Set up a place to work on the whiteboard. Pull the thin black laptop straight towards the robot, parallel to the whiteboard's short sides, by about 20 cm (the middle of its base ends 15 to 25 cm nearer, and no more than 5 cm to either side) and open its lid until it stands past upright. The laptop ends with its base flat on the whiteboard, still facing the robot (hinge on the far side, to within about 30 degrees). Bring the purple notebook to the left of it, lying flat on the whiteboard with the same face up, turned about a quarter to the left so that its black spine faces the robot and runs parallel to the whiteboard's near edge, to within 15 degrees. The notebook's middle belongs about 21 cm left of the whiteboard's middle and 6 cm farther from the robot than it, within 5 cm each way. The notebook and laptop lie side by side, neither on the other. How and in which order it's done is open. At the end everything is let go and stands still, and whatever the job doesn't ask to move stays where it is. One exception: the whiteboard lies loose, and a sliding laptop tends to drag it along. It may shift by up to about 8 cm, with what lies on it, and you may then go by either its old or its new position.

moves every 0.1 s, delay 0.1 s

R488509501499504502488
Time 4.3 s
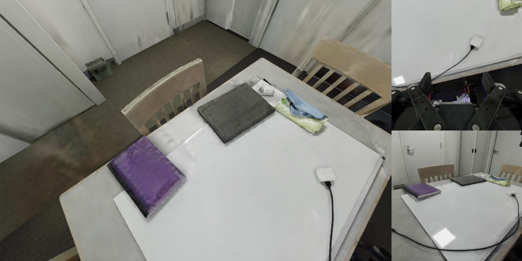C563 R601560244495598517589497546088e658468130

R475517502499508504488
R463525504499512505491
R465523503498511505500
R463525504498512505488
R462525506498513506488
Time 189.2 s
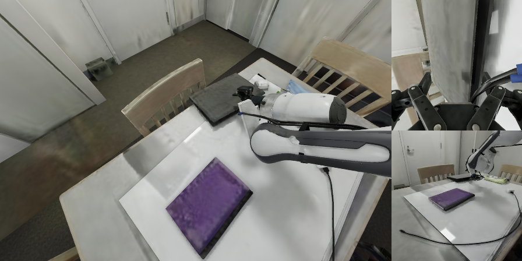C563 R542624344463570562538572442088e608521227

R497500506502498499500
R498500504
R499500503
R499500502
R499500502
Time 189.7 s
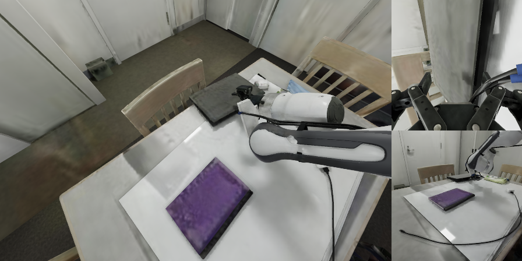C563 R541624345463569562539572443088e608522227

hold
hold
hold
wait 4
R498499503
R496498506
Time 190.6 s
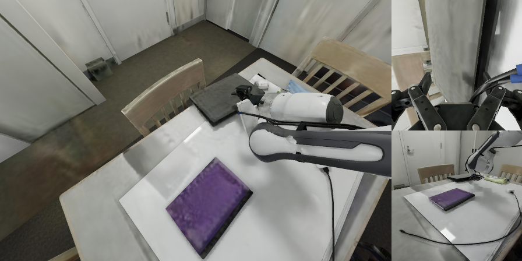C563 R541624346463569563539573444088e607523228

R494499509
R492500511
R490501512
R489501513
R488499514
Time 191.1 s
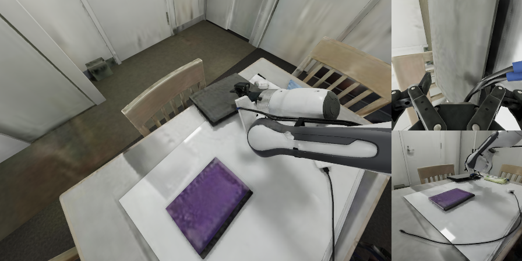C563 R539624349462569562541572444088e606525228

R488496514
R490482514501503502500
R491470513501503502500
R489460515501503503500
R489453516501503503500
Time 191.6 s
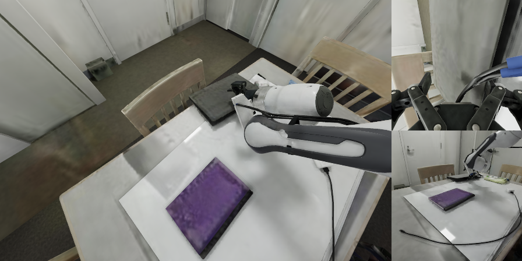C563 R537623352463570561543571444088e604527227

R488449517501503503500
R488448517501504503500
R490457511501504503465
R493467506501504504465
R495476501500503504460
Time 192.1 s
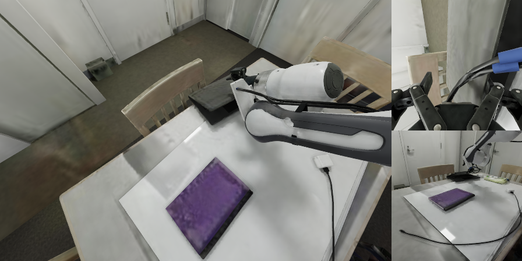C563 R535611356463569562543572445076e602524225

R497482499499503503460
R498483497499503503460
R498482496499503503460
R499482495499503503460
R499482494499503503461
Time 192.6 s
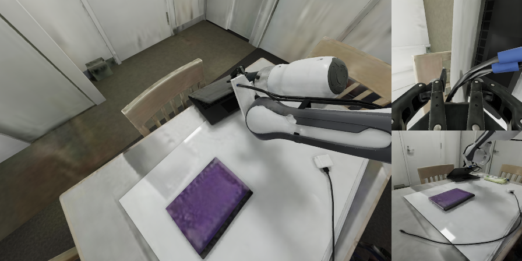C563 R534609357463569563543572446030e602523225

R500484493498503503470
R500486493498503503480
R500487493498503503489
R500488492498503502492
R500490492498503502493
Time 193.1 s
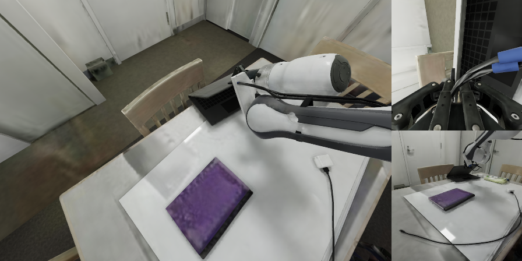C563 R534607357463568563542573446008e602522225

R500490492498502502493
R501490492498502502493
R501490492498502502493
R501490492498502502493
R501490492498502502493
R501490492498502502493
R501491492
R501493492
R500494493
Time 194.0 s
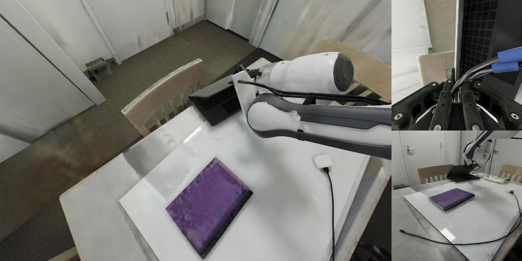C563 R534606356463568563540573444007e602521225

R499494495
R499495496
R499495496
R499495497
R499496497
R499496497
R498496497
R499496497
R499496497
R499496497
R498496497
R498496497
R498496497
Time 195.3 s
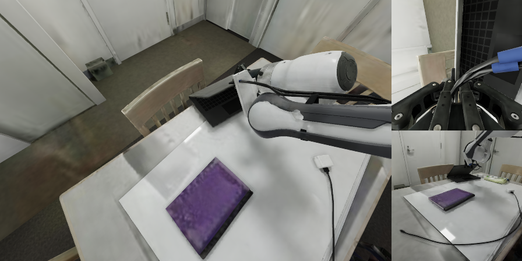C563 R535606356463569562540572444007e603519224

R498496498
R498496498
R498496498
R500490496
R501484494499500499494
R505480488498499499493
R509476484498498498493
R514477477497497497493
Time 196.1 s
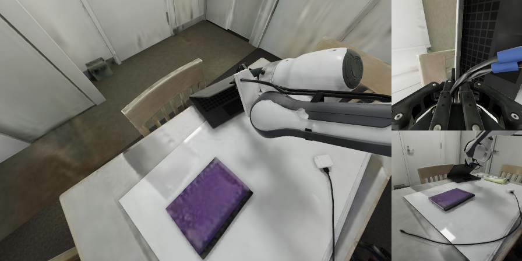C563 R535604353463570561541571443007e603515223

R519478473496496497493
R522479471496496496493
R523481472496496496493
R522482475497496497493
R518483482498496498493
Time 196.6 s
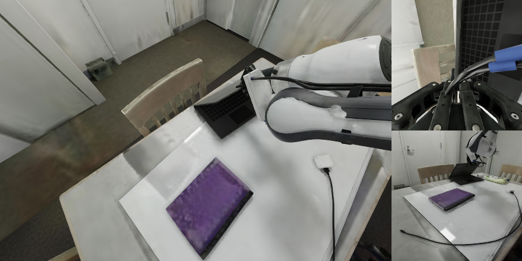C563 R540601344464575555546566440007e607504219

R515485486499497498493
R514485491500498498493
R512486493500498498493
R511486495
R510486496500498499493
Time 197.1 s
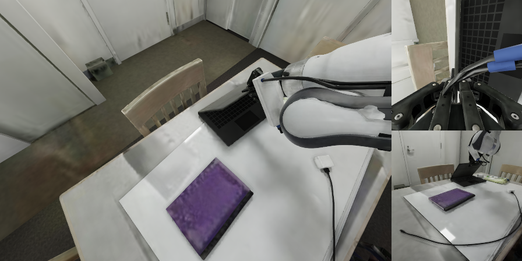C563 R544600338464578552548563439007e610498217

R510487496
R510486496500497499493
R508487498
R507487501
R506487504
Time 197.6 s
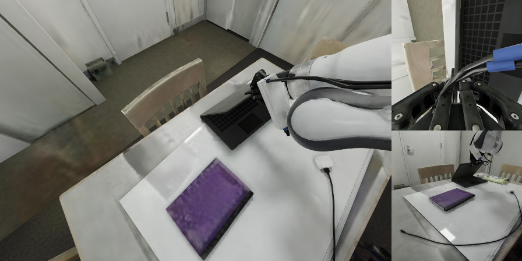C563 R546599335464579550550561439007e612496216

R505488506
R505488506
R504488506
R504488507
R504488507
R504488507
R504488507
R504488507
R504488507
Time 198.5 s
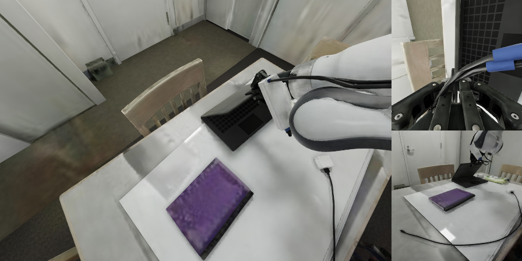C563 R546599335464579550551561439007e612495215

R504489507
R503491507
R502493506
R501495506
R500495506
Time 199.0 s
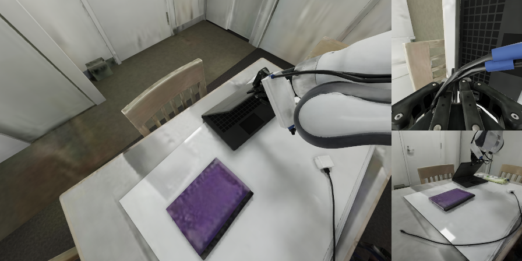C563 R547597335464579550551561439007e613494215

R500495506
R501495506
R500495506
R500495506
R501495506
R501495506
R501495506
R501495506
R505494501501500499494
R510493497500499498493
R520492487498498496493
R528492478496497495494
R536493468494496493493
R539494462492496492493
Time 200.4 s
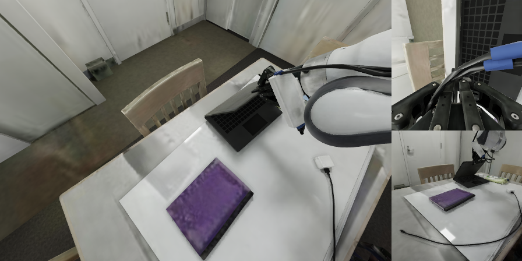C563 R553594332465581548554559440007e616489212

R539495458491496492493
R538495458490496491493
R534495461490498491493
R531496465490499491493
R524497473490501490493
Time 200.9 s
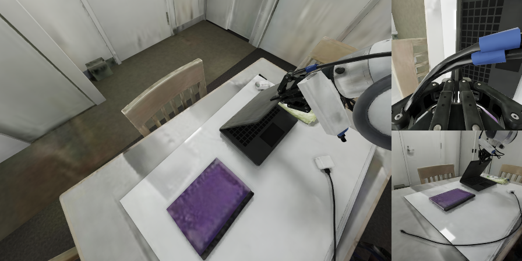C563 R565592321471588537563547438007e621481204

R517498480490502490493
R505498491490503490493
R496499500490503491493
R489499509489503490493
R485499516490503490493
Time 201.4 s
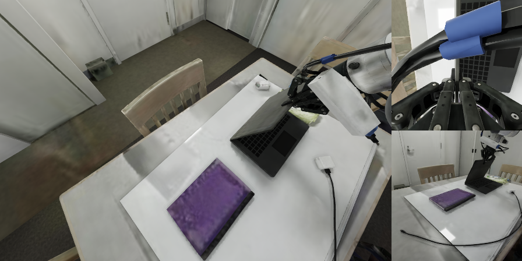C563 R569589315481595526568532434007e620478201

R482498522493504493520
R481499526496504495520
R478501529498504497537
R478510528497503496528
R473516531498503496519
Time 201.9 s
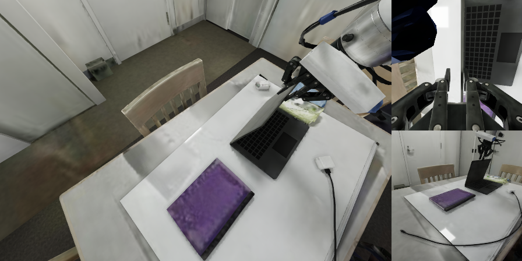C563 R564582321484596522569527432034e618481203

R469520534498503496510
R466522536498503496500
R466524537499503496500
R466527537499503497500
R467530537499503497500
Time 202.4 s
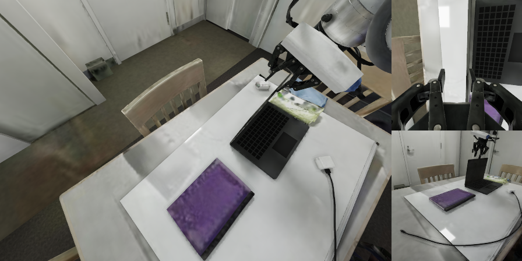C563 R555579330484596522568527432044e613489210

R467535535498503496500
R468539533498503496500
R467542532498503496500
R467543531498502496500
R475536523498502496509
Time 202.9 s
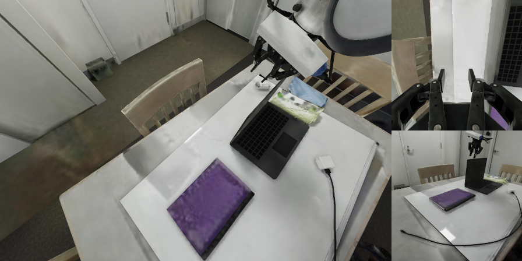C563 R546581340484596522568527432044e609500217

R482529515498502496509
R490513506498503496524
R494499500498503496517
R501482492498503496532
R507471486498503496523
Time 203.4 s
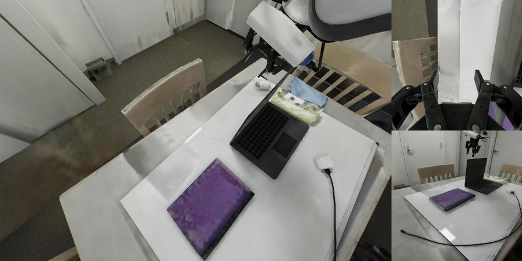C563 R543576344484596523568528433073e607506220

R518469474497503496515
R526471464496503495506
R523491466496503495500
R516510472495502495500
R508525479495502495500
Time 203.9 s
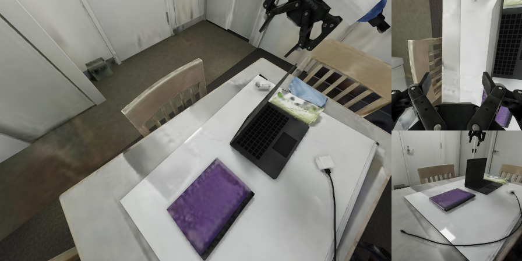C563 R550556338484596524568529432088e611495214

R503533487496502495500
R500534491496501496500
R498531494497501496500
R497528496498501496500
R497526496498501497500
